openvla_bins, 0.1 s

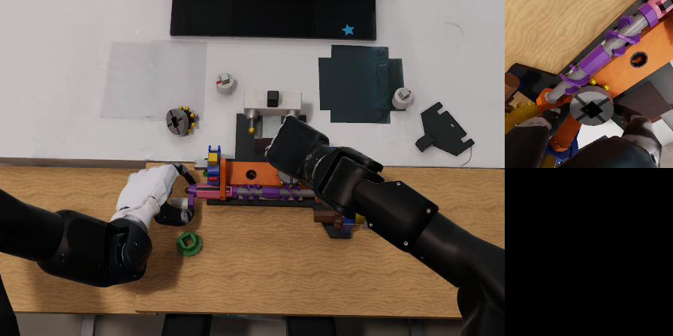R 66 3 1114, 14 27 95, -72 -64 28, 43, tips 11 88 164, 11 151 178, -5 100 117, -19 108 113, -38 117 111. L -98 47 1118, 58 26 77, -1 -94 33, 37, tips 10 99 159, 11 160 162, 26 112 111, 34 109 111, 57 108 108. Camera 1117, 0 -35 -94

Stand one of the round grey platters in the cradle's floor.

128 128 128 128 127 128 114 128 128 128 128 128 128 128 128 128 128 128 128 128 128 128 128 128 128 128 128 128 83 128 128 128 128 128 128 128 128 128 128 128 128 128 128 128
